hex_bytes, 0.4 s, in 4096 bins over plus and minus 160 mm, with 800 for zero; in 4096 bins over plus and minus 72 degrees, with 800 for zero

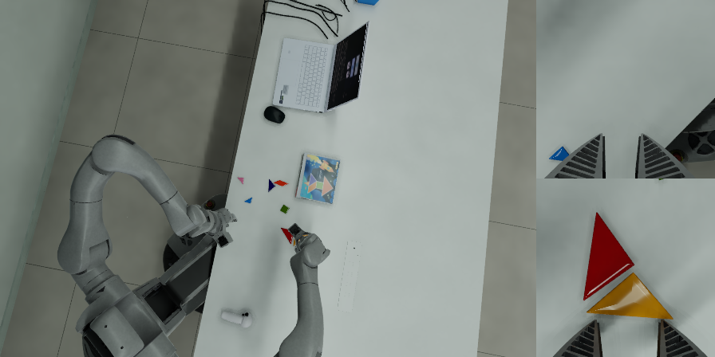R 146 1460 -75, 0 100 0, 75 0 66, 52. L -151 1393 12, 22 98 1, -84 19 -51, 30. Camera 1477, 0 99 13, 100 0 0

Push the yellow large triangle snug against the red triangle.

8458157FB800800800924800800800800800800BDA
